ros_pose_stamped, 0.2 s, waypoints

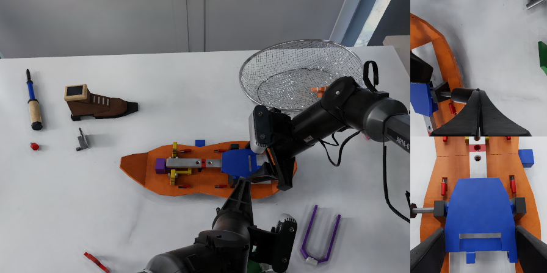R 410 -113 61, 3 57 -82, 100 -4 0, 66. L 298 -72 58, 55 -20 -81, -76 26 -59, 0. Camera 83 -6 643, 56 -2 -83, -3 -100 0
right_pose: {position: {x: 0.4103, y: -0.1126, z: 0.0612}, orientation: {x: -0.688, y: -0.661, z: -0.216, w: 0.205}}
right_gripper: {position: 0.0656}
left_pose: {position: {x: 0.2983, y: -0.0718, z: 0.0581}, orientation: {x: -0.551, y: 0.775, z: -0.253, w: 0.178}}
left_gripper: {position: 0.0000}

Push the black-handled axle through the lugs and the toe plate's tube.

right_pose: {position: {x: 0.4106, y: -0.1128, z: 0.0612}, orientation: {x: -0.688, y: -0.661, z: -0.217, w: 0.205}}
right_gripper: {position: 0.0250}
left_pose: {position: {x: 0.3114, y: -0.0691, z: 0.0551}, orientation: {x: -0.559, y: 0.770, z: -0.247, w: 0.182}}
